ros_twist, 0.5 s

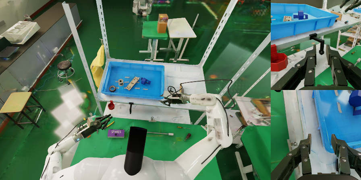R 561 -203 391, 50 52 -69, 86 -22 45, 40. L 418 195 313, 65 -76 2, -76 -65 6, 19. Camera -117 1 1281, 65 1 -76, 4 -100 3

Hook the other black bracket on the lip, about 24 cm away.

right_twist: {linear: {x: 0.093, y: -0.091, z: 0.007}, angular: {x: -1.34, y: -0.47, z: 0.73}}
right_gripper: {position: 0.041}
left_twist: {linear: {x: 0.000, y: 0.000, z: 0.000}, angular: {x: 0.00, y: 0.00, z: 0.00}}
left_gripper: {position: 0.020}
